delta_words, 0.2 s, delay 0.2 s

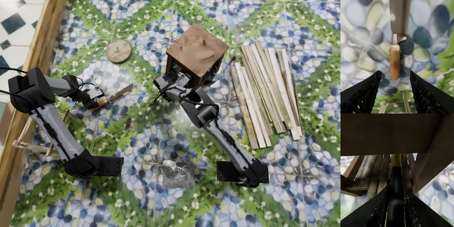R 74 873 392, 58 54 61, 71 2 -70, 29. L -490 925 287, 9 100 4, 56 -2 -83, 61. Camera 1005, -2 97 22, 100 2 0

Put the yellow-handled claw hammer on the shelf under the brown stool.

R left 1 up 1 near 2 tipnear 1 open 21 L right 7 down 13 away 9 ccw 1 tipleft 1 close 1
